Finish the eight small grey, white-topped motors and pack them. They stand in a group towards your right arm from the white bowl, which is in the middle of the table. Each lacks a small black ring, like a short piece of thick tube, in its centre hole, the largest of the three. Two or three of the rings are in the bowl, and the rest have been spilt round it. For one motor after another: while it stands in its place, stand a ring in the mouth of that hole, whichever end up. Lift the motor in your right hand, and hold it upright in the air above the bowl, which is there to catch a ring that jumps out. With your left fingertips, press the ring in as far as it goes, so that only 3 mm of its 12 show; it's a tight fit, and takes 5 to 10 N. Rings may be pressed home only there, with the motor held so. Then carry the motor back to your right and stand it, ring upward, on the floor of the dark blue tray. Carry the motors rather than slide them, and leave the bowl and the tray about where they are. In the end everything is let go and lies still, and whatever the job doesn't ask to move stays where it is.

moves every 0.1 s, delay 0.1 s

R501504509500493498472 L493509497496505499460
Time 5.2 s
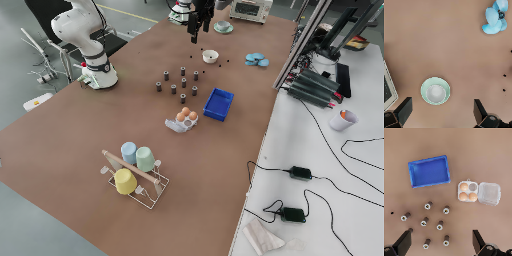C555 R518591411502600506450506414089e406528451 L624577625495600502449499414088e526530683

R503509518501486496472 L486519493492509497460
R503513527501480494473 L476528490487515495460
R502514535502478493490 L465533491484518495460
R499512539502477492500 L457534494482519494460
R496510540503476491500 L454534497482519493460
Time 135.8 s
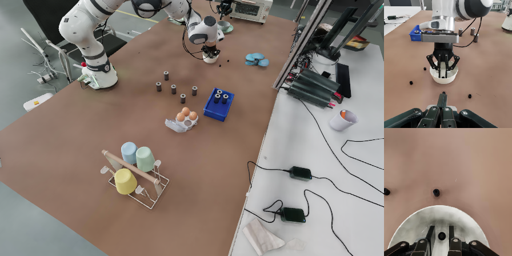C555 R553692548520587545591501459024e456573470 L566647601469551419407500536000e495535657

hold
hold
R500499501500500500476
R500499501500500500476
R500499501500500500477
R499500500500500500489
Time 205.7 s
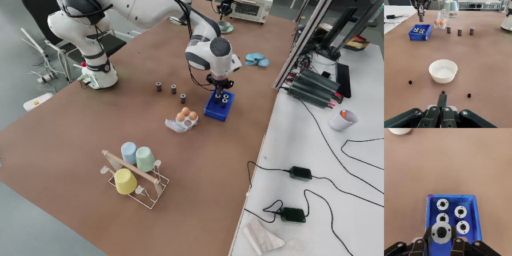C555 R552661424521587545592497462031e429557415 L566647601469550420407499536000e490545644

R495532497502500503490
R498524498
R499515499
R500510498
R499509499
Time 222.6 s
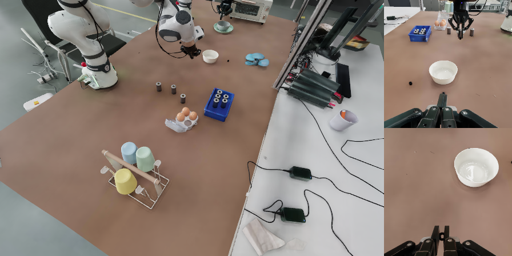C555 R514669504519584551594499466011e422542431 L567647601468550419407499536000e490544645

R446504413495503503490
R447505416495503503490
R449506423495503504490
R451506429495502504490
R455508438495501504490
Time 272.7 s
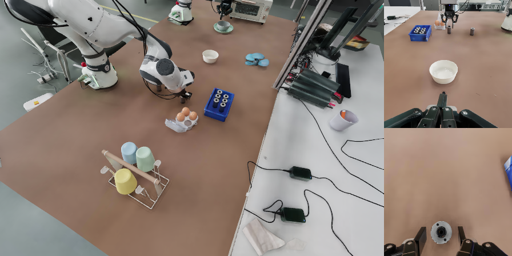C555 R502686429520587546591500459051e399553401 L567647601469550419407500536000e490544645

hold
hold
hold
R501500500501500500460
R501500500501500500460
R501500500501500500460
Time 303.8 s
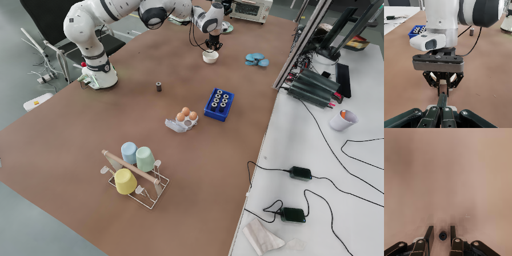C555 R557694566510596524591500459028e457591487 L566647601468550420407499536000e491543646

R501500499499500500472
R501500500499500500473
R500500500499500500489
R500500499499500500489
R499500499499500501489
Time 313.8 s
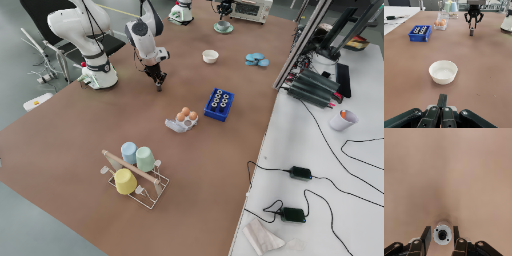C555 R465682454511597524591500459043e396525471 L566647601468550419407500536000e491543646

hold
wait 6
R500502499504500498500
R500505498509500496500
R500508498513500495500
R500510499516501494500
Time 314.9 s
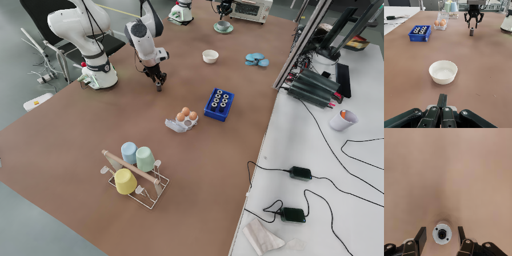C555 R464682453512596526592499461051e397525469 L566647601468550419407500536000e491543646

R502509502515502495500
R503509503515502495500
R504508505515502494500
R504506505513502495500
R504503504509502496500
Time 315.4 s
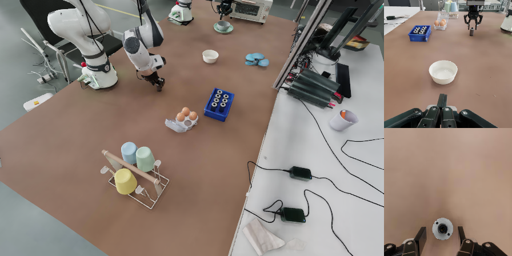C555 R463686452517590540592500461051e401526456 L566647601468550419407500536000e491543646

R504500505506502498500
R504498506504501499500
R503497505503501499500
R502497504
R502497504
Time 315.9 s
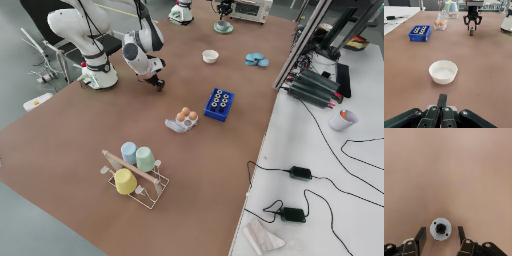C555 R464687452519587544592500460051e403527450 L566647601468550419407500536000e491543646

R501498504
R501498504
R501498504
R501498504
R501498504
R501498503
R501498502
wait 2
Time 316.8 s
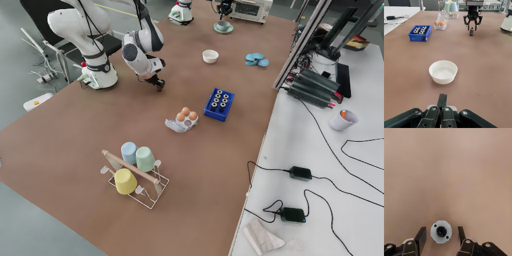C555 R464687453520586546591500460051e403527450 L566647601468550419407500536000e491543646

hold
hold
R500499500499500500460
R500499500499500500460
R500499500499500500460
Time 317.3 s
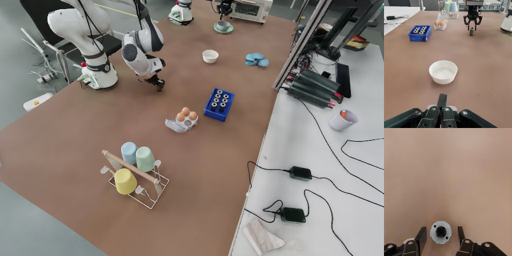C555 R464687453520586546591500459041e403527450 L566647601468550419407500536000e491543646

R500499500499500500468
R499499500499499500470
R499499500499499500470
R499499500499500500470
hold
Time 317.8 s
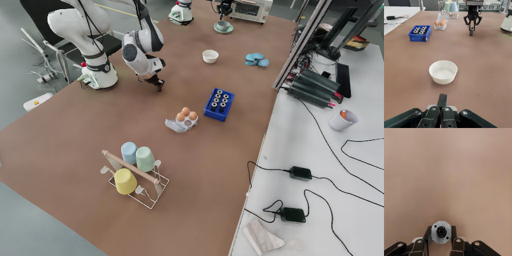C555 R464687453521586546591500459030e403527450 L566647601468550419407500536000e491543646

hold
hold
hold
R497490499
R495480498
R495462497
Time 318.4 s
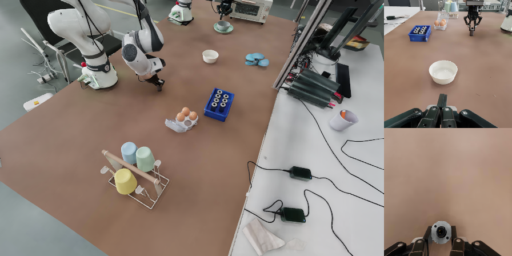C555 R465686453521585547591500459030e402527452 L566647601468550419407500536000e491543646

R494448494497500501490
R494441494495500502490
R493441496493499503490
R498454506492499505490
R504467514492499506490
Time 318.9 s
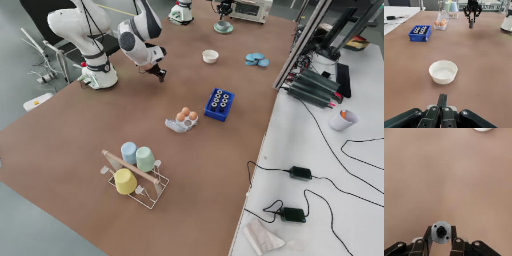C555 R469668455524582551592498460030e393525474 L566647601468550419407500536000e491543646

R516483527494498506490
R529494537495498506490
R542501547497499505490
R553504552498499503490e523494466
R560506558e535492448
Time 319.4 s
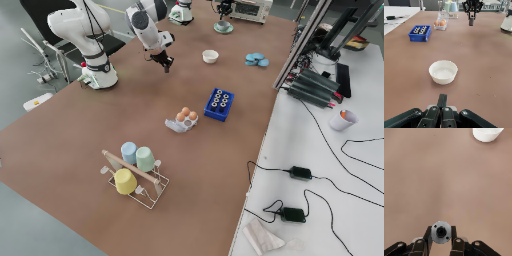C555 R478661469519587546593498465030e388527485 L566647601468550419407500536000e491543646

R564507561502500502490
R565507562504500502490
R567506561505499502490
R570504562506499501490
R573503565507499500490
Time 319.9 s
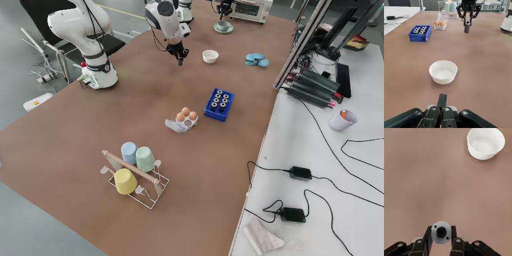C555 R498662491517589542594498467030e400526470 L566647601468550419407500536000e491544646

R574505567508500500490 L497500490497500501500
R573507565506500500490 L493499479495501502500
R570507561504500500490 L488498461492502503500
R568506558 L484495448489503505500
R564504552502500499490 L480492434485504507500
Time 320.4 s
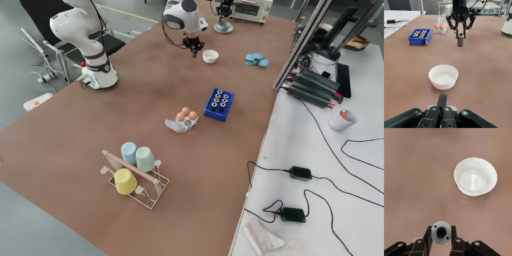C555 R520663515515587547595500470030e423535453 L564648594468546418407500537000e491545645

R560504548 L478489427483505508500
R554505541501499500490 L479487426482505509500
R551506536 L480485428482505509500
R546507530 L482485435483505508500e523509491
R542507526 L483487440485504507500e521512489
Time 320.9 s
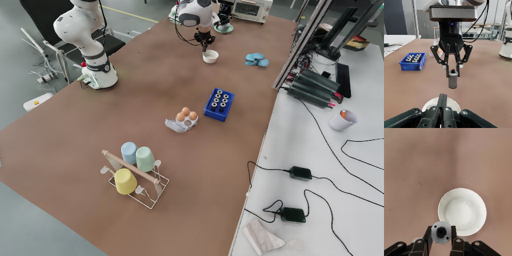C555 R537662533514586549596500472030e437545459 L556647566460526412409499542000e496548641

R536508521 L486492448487504506500
R532508517499501501490 L487496453488504505500
R526508511 L489507463490504504500
R523507507 L492519471492504503500
R518507501 L495529482495503502500
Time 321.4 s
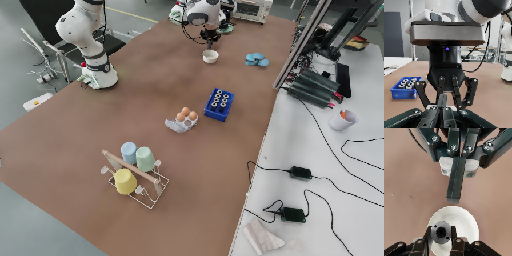C555 R546663542513586549596501474030e443552463 L550642546456507411410499544000e502552637

R514507498 L497534489497503500500
R511507496 L499531496499503499500
R510507495 L499526498499502498500
R509507495 L499518501499502497500
R508507496 L499512502499502497500
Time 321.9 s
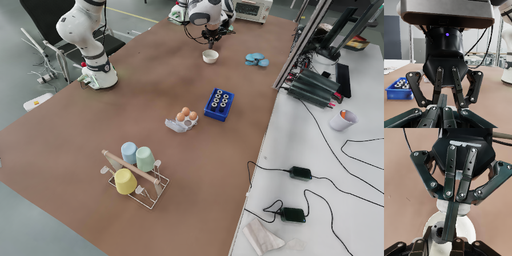C555 R548663543513586549596501473030e445554464 L549650541454504411411497546000e504560632

R507506497 L498509503499502497500
R506505497 L499508503499501498500
R506504497 L499509504
R506504497 L499509504
R505504497 L499509504
R505504497 L498509504
R505504497 L498508504
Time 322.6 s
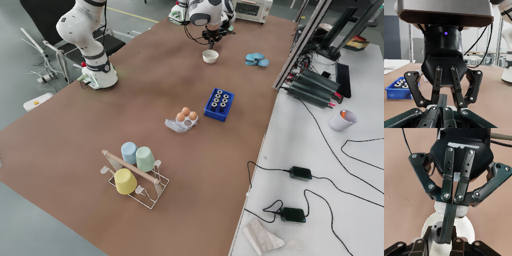C555 R549663543513586549596501473030e445555464 L549650540454504411411498546000e504561631

R505504497 L499507503
R505504497 L499505502
R505504498 L499503502
R504503499 L499502502
R502502499 L499502502
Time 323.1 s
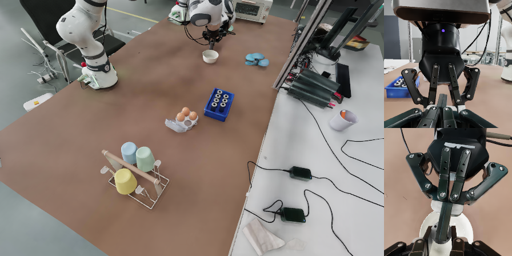C555 R550664542514587548596500472030e446555464 L549652541454504411411498546000e504562630

L499502502
L499503502
L499503502
L499503501
L500502501
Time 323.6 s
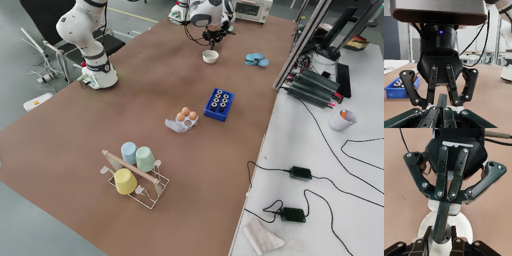C555 R550665542514587548596501472030e446556464 L549652541453504412412499547000e504562630

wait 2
L500503500
L500504500
L499506500
L499507500
L500507500
L500507500
L500508499
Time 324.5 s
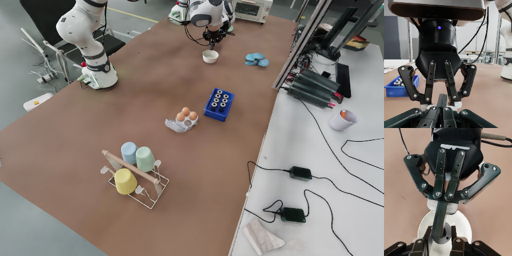C555 R550665542514587548596500472030e446556464 L549654541454504411411499546000e504563629

L500509499
L500510499
L500511499e499513493
L501514500e499515492
L500518500
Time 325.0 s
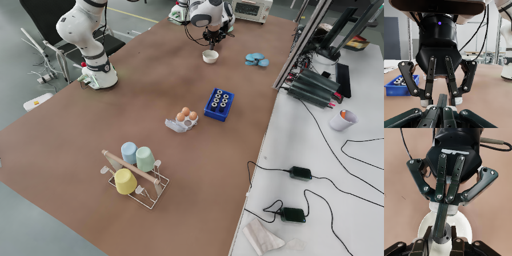C555 R550665542514587548596501472030e446556464 L549656541454502411411499546000e505565628

L500522500
R500497501 L500525501
R501496501 L500527501
R501495501 L500528502502501498500
R501495501 L500530502503501498500
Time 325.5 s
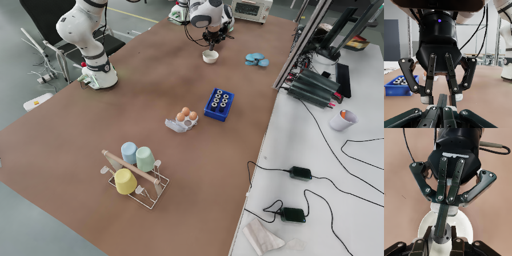C555 R550666542513587548596501472030e447556463 L549658541453500411411499547000e505569626

R501494501 L500534502504501498500
R502493502 L500536503505500497500e497523489
R502491502 L501538503505500497500e495524489
R502490502 L501539504506500497500
R503489503 L501541504507500496500
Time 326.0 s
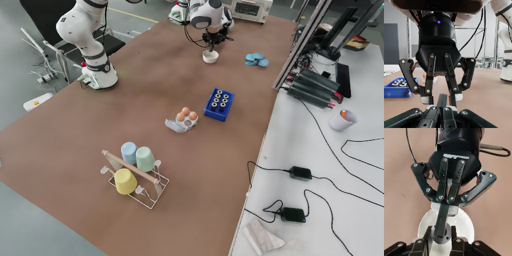C555 R549667541512587548596502472030e447557463 L549660541453497412412500547000e506572625

R503488503 L501543505507499496500
R504486503 L502544505508499496500
R504484503 L502542505508499496500
R504483504 L502541506508499496500e493521491
R505482504501500497490 L503540506508499496500e493520492
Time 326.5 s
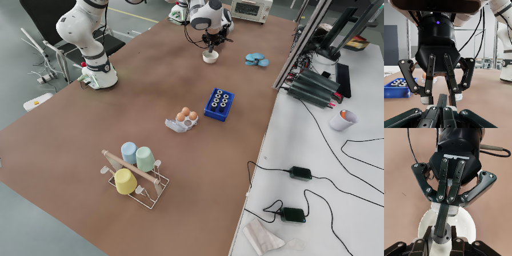C555 R549669541512587548596502472030e448558463 L548661541453496412412500548000e506574624

R505482504501500497490 L502540506508499496500
R504482504 L502540506509500496500
R504482504 L502540506510500496500
R504482504 L502540506510499496500
R504481504 L502540506510499496500
